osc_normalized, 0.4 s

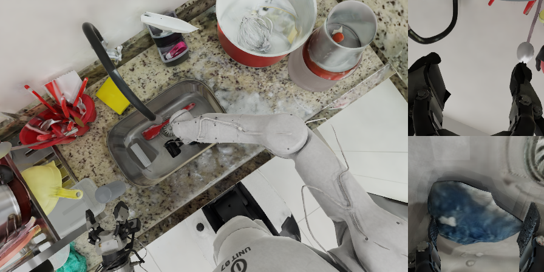R 441 -67 7, -3 0 -100, 100 5 -3, 94. L 373 246 359, 94 -35 -1, 35 94 0, 73. Camera 355 -72 937, 5 -3 -100, -56 -83 0

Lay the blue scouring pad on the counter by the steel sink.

[-0.012, -0.003, 0.167, 0.000, 0.000, 0.000, -0.48, 0.000, 0.000, 0.000, 0.000, 0.000, 0.000, -0.25]
